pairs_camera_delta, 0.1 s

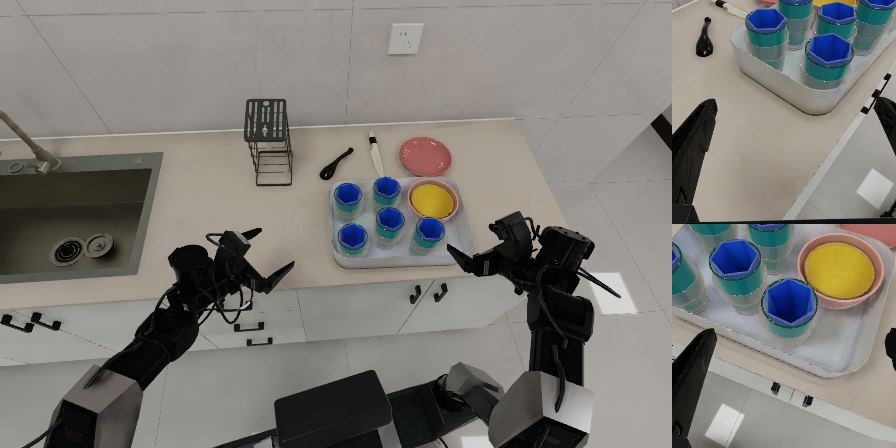R 289 30 733, -40 -44 80, 90 -37 25, 105. L -134 52 732, 68 -45 58, 70 62 -35, 105. Camera 869, 2 -52 -85

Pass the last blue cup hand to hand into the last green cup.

R: position x=+1 y=-2 z=-2 rotation rx=-0.3 ry=-0.4 rz=-0.5 grip=+1 | L: position x=+0 y=+0 z=+0 grip=+1
